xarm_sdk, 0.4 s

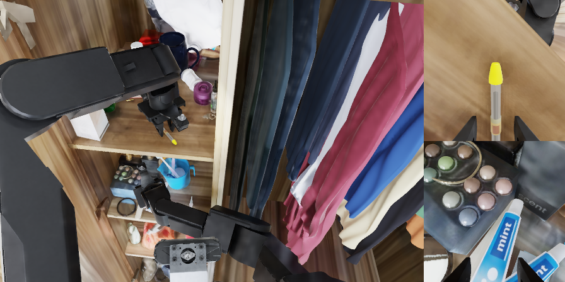R 515 155 75, 64 31 -70, 44 -90 0, 36. L 481 59 409, -5 -4 -100, -54 84 0, 29. Camera -70 -10 983, 66 -6 -75, -6 -100 3
right.set_servo_cartesian([515.4, 155.5, 75.2, -180.0, -45.8, 26.0])
right.set_gripper_position(309)
left.set_servo_cartesian([481.2, 59.3, 408.9, -179.9, -3.6, -147.4])
left.set_gripper_position(247)

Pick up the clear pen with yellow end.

right.set_servo_cartesian([515.9, 153.3, 74.7, -180.1, -45.8, 25.5])
right.set_gripper_position(322)
left.set_servo_cartesian([481.3, 59.4, 404.0, -179.8, -3.8, -147.0])
left.set_gripper_position(258)
